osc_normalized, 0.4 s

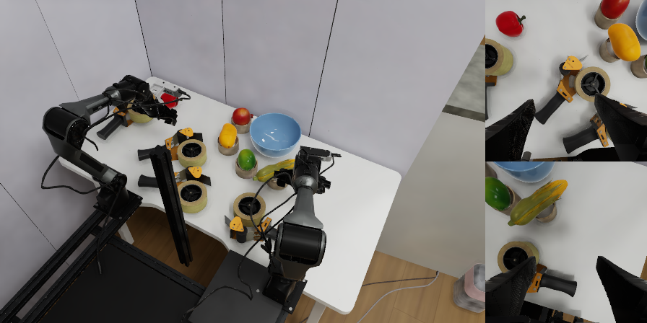R 251 -236 195, 37 12 -92, 26 -97 -2, 89. L 284 303 203, 40 1 -92, 3 -100 1, 88. Camera -435 -399 1144, 56 30 -77, 48 -88 1

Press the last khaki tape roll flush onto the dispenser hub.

[0.000, 0.000, 0.000, 0.000, 0.000, 0.000, -0.78, 0.001, -0.003, 0.000, 0.000, 0.000, 0.000, -0.78]
